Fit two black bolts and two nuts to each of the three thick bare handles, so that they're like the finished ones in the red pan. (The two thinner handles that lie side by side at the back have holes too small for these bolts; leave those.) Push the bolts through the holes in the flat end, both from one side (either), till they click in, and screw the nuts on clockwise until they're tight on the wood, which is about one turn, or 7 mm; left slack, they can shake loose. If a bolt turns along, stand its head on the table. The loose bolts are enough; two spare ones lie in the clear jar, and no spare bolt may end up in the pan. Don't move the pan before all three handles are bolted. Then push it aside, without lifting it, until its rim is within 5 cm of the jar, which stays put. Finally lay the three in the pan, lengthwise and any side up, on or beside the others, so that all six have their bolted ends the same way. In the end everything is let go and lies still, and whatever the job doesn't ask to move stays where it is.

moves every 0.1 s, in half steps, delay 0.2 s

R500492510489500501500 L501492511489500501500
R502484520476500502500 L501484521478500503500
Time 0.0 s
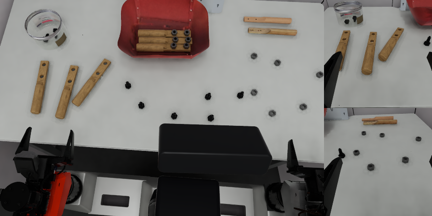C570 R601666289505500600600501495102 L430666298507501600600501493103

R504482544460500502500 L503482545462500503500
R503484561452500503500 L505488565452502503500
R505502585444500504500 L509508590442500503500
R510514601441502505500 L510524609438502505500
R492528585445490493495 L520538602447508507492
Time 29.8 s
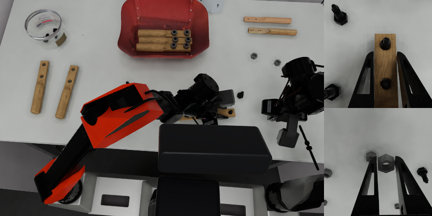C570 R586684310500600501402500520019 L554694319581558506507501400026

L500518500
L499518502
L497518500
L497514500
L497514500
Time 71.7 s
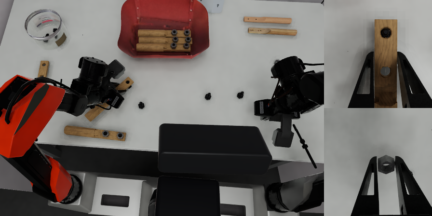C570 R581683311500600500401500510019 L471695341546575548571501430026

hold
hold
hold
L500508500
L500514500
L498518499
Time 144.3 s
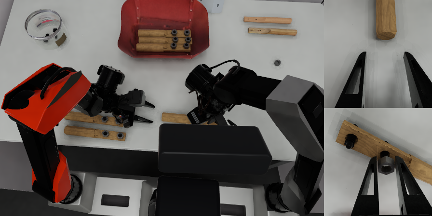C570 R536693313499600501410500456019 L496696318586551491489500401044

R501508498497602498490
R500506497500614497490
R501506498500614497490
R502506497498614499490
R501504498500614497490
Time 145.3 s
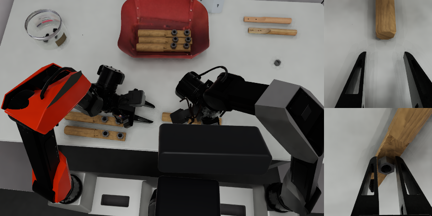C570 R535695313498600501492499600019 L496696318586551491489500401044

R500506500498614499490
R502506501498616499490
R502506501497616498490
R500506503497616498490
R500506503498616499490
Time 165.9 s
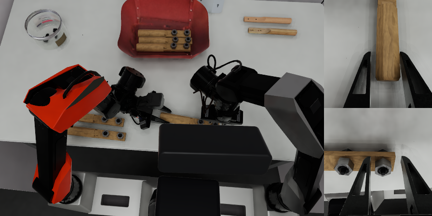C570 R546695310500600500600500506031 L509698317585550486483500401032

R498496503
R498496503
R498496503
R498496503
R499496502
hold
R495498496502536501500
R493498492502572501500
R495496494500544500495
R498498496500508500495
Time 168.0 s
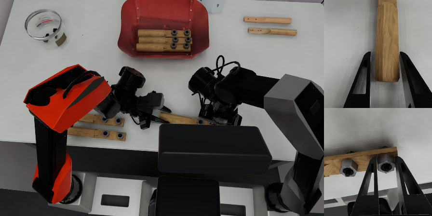C570 R544695308501600501584500446019 L509698317585550486483500401032

R503500502502616501500
R505500504502616501500
R505500504502616501507
R502500504503616500500
R502498501503564500507
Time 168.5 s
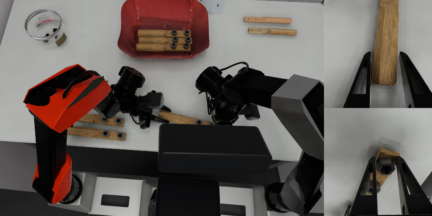C570 R545695308501600500490500401019 L509698317585550486484500401032

R502498501502512501500
hold
hold
hold
R500500500500500500519
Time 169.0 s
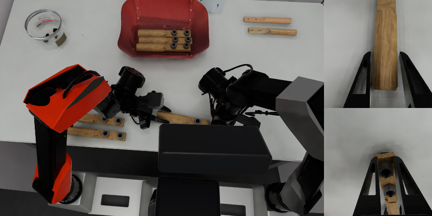C570 R545695308500600500463500407017 L509698317585550486484500401032

R500500500500500500519
R500500500500500500510
hold
hold
hold
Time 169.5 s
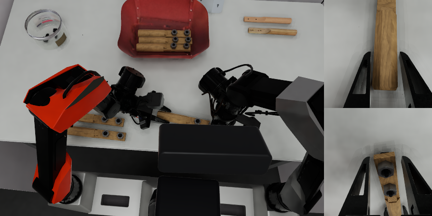C570 R545695308500600500463500407034 L509698317585550486484500401032

R496500502
R491500505
R488500506
R488502506
R492502501498448499500
R496502499498398499500
R497502500498400499500
R499504502498414499500
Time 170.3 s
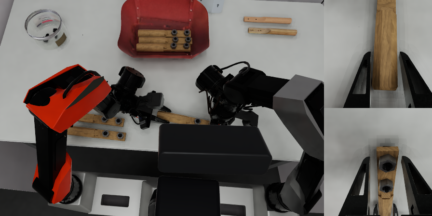C570 R543694310499600501500501400034 L509698317585550486484500401032

R497504500500416500495
R497502500501416498495
R497502500500454497500
R497502500498490499500
hold
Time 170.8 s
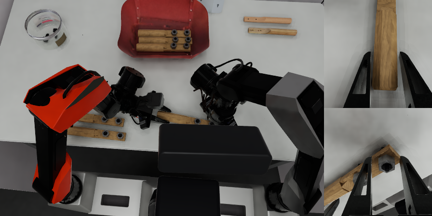C570 R542695310499600501565501424030 L509698317585550486484500401032

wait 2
R501502496
R499502494500504500500
R499500494500504500495
R500500497500502500495
R501500498500500500494
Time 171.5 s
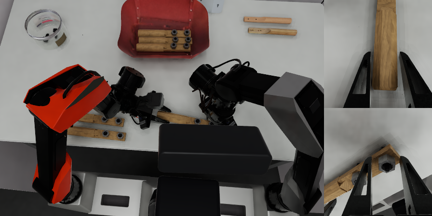C570 R542695309500600501564500423028 L509698317585550486484500401032

R501500498500500500494
R501500498500500500494
R500500500500500500494
hold
hold
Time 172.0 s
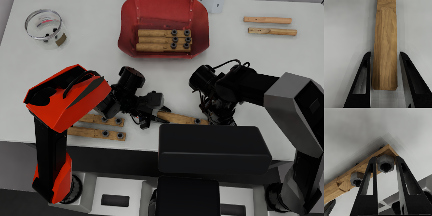C570 R542695309500600501564501423019 L509698317585550486484500401032

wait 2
R500500500500534500500
R500500500500568500500
R500502500500578500507
R499502504502580501500
R501500506502546501507
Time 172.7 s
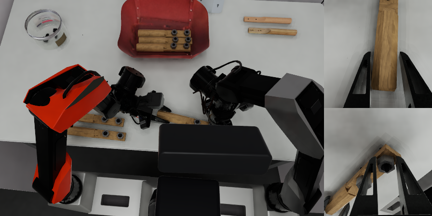C570 R542695308500600499530499405021 L509698317585550486484500401032

R501500506502510501500
R501500506
R501500506
R501500506
R501500506
R501502506
R499502504
hold
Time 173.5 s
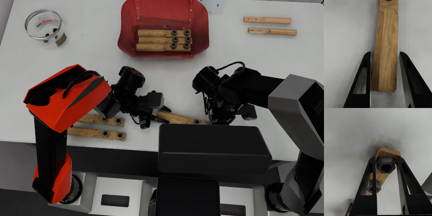C570 R542695308500600499511499401022 L509698317585550486484500401032

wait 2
R499500502502500501514 L500500500500500500514
R499500502502500501509 L500500500500500500514
R501500496 L502500504503500500508
R502500494 L502498504
R502500494
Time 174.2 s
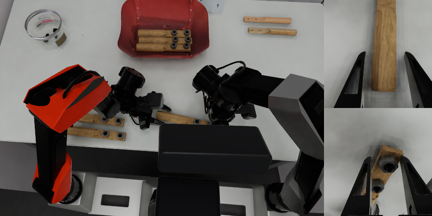C570 R542695309499600501510501401031 L509698316585550485483499401046

R501500496
hold
R502472504502496501500 L499494502
R503446510505492504500 L499488502
R500426556526472515500 L502480501
R505420595540456523500 L506472502
R511434620547456524500 L510470500504500505500
R515448628548456522500 L513472500505500514500
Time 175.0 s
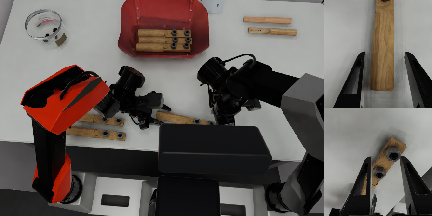C570 R543685317492599512531514406031 L509696316585551485483499401046

R516468629551456516500 L518474496510502533500
R518482633553458513500 L521476496515504549500
R519494629552460508500 L529470492516508555500
R522504628552464505500 L532474492516508555500
R520512627554466502500 L532482492513508555500
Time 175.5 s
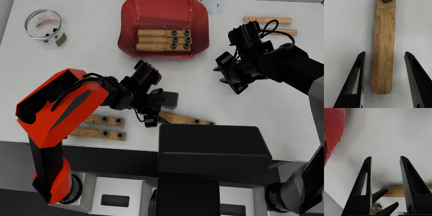C570 R546675349466582546560557444031 L511692316561578490483501402046

R522518626555468497500 L529496489509508557500
R512526605548474497500 L530502490509506560500
R503534588540482498500 L531508489508506562500
R493536555522488497500 L531520489503506548500
R489534534510494497500 L526530492500504536500
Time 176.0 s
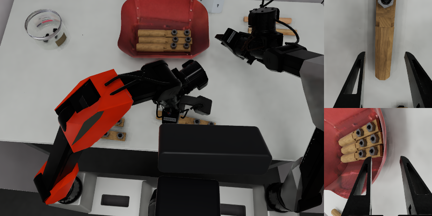C570 R549676378451554568570571494031 L516685315516599500477503403046

R491520515 L515534497498502522500
R495506509 L507532501498500509500
R496498505 L497520500
R498496503 L497506500
R496494502
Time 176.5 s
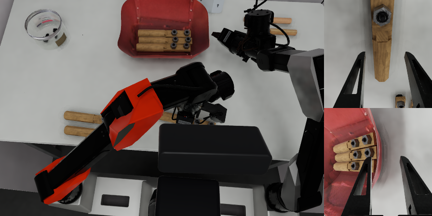C570 R548681382450553569571571497031 L520690313500600499474499403046

R496496502
R498496503
hold
hold
hold
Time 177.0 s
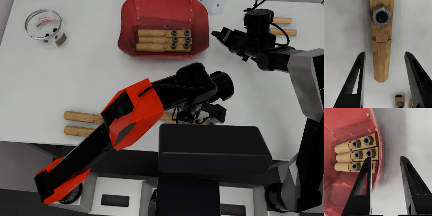C570 R548680382450552569571571498031 L520690313500600500475500403046

hold
R485512509 L499520504
R471524518 L498540506500496500500
R468530521 L494540505
R476532522 L493532502
R488524519 L496522502
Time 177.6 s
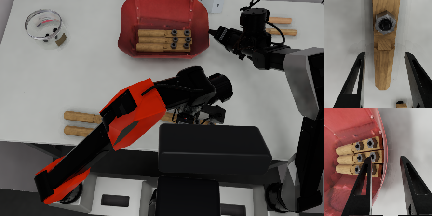C570 R543682385449551569571571500031 L520696314500600500476500403046

R493518512 L497514500
R496512505 L499504502
R499506502
R500504500498502499494 L500498503500498500494
R500504500498502499494 L499498502500498500494
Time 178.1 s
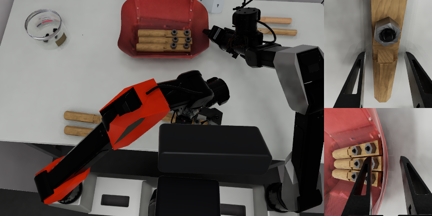C570 R541685387449551569571571500031 L519699314500600500477500403046

R498504499499500502488 L499500502500500500488
R500504500499500502488 L499500502500500500488
R502504501498502499488 L500498500500500500488
R500502500498500499491 L500498500500500500488
R500500500500500500493 L500500500500500500488
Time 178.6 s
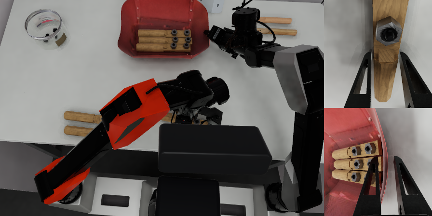C570 R541685387449552569571570499012 L519699314500600500477500403028

R500502500500500500494 L500500500500500500488
R500502500500500500495 L500500500500500500494
R500500500500500500495 L500500500500500500494
R500500500500500500504 L500500500500500500494
L500500500500500500504
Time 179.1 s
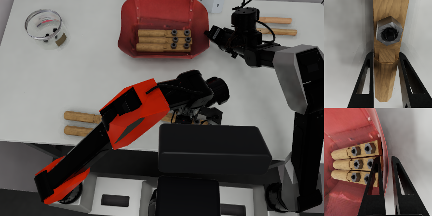C570 R541685387450552569571570499010 L519699314500600500477500403027

hold
hold
R497500500 L497474500
R493500499 L495446504503498500500
R484500501 L464428520508494499500
R473502499 L433420537512492497500
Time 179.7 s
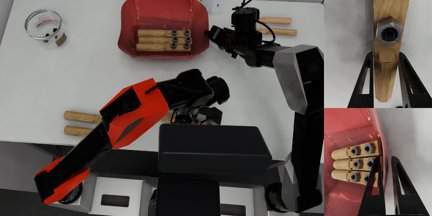C570 R541685387450552569571570499010 L518695314498600500477499403027

R457502500 L404426549514490495500
R444502497 L393436554515488494500
R428502495 L388442553516488492500
R418502495 L388444553516488492500
R415500495 L388444553516488492500
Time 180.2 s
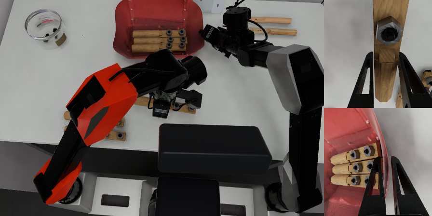C570 R534685389452552570572570497010 L497683325497600509484508402027

R415500495 L388448553516488492500
R417500496 L388450553516488492500
R418500498 L388452553516486495500
R418500498 L403456547514488495500
R420500496 L419462539514490495500
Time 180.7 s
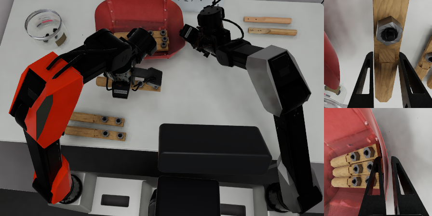C570 R517685389451553570572570497010 L470674338499598519491519402027

R425500495 L444474527511492496500
R432500496 L463482519506494495500
R442500496 L483490509
R450500496 L495494504
R460500497 L502496501
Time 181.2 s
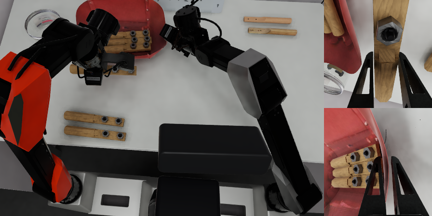C570 R503686389451553569572570498010 L457669344500597525497525403027

R468500496 L503496502
R476500494 L503496502
R481500495
R484500495
R488498493
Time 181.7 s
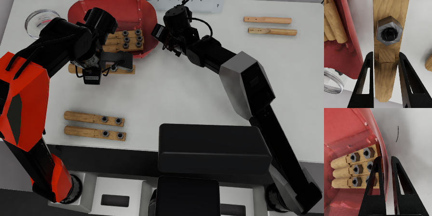C570 R498686390451552569571570498010 L457669344500597525497525403027

R491500493
R491498493
R489498494
R489498494
R492498494
R494500495
R495498496
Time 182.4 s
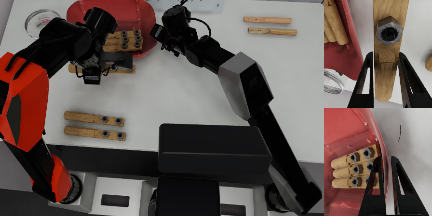C570 R497686389450552569571570498010 L457668344500597525497525403027

R497498498
hold
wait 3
R500500500500500500521 L500500500500500500490
R500500500500500500521
R505500504501502498513
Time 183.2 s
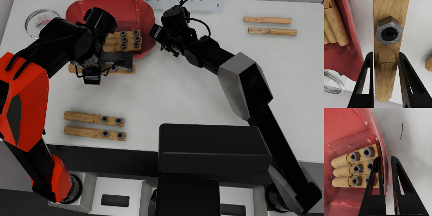C570 R495686388449552568571571499017 L457668344500597525497525403027

R511500509
R509500507
R508500506
R506500505
L506486522503498502490
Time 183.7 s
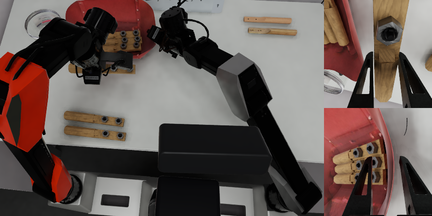C570 R495685388448552568571571499030 L457668344500597525497525403027

L510470546506498502490
R515484481 L513470588509496502490
R531470460 L511482617510494503490
R562448437500500500506 L504514632509492505490
R582424424503500502506 L500538634508492503490
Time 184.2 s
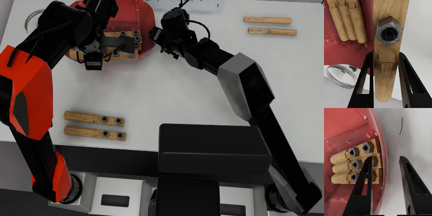C570 R498687385449554567572570498030 L460659358501594534499534406027

R600422420503502502510 L496566629508492503490
R607426424503502502508 L493582626510492503490
R608434422503500502512 L492598618512494501490
R609438425503500502509 L491606612514492501490
R607440424503500502512 L490600578506492502490
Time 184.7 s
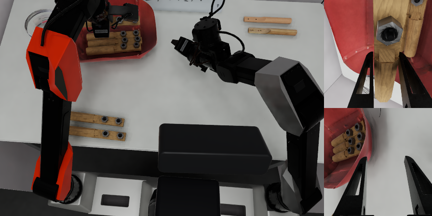C570 R520675367450554568572570498046 L460668389500588548504548412027

R607442424505500504508 L492592549499496504490
R594448434505502504507 L495576526496496505490
R580454446 L496562512495496504490
R553466460 L496544502
R538476471 L496530502
